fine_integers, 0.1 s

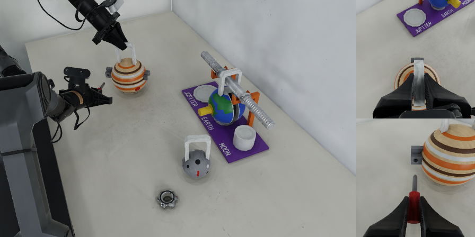R 210 223 55, 55 67 -50, 77 -64 -1, 15. L 335 264 179, 49 -39 -78, -63 -78 -1, 14. Camera 126 -558 669, 31 64 -71, 89 -45 -1
21045,22342,5520,-21780,-10193,-12492,1516,33543,26398,17890,26155,-9356,9303,1369

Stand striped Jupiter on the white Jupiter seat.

21758,22973,6059,-21650,-10028,-12803,0,33549,26402,17889,26166,-9327,9293,0
